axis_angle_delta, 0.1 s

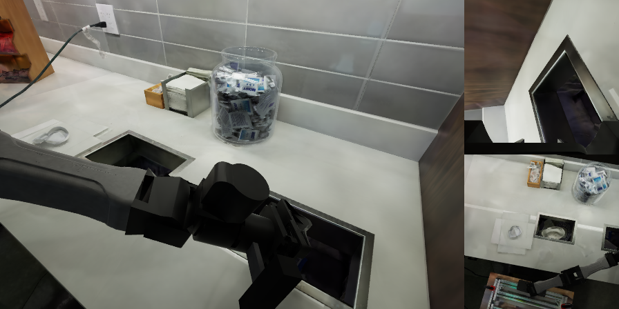R 441 -537 58, 55 -71 -45, -41 24 -88, 42. Camera 165 -571 410, 66 44 -60, 57 -82 3

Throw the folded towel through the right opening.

position: 0.1 -0.1 0.7; rotation: -0.87 -0.49 -0.01 0.5; gripper: 4.0
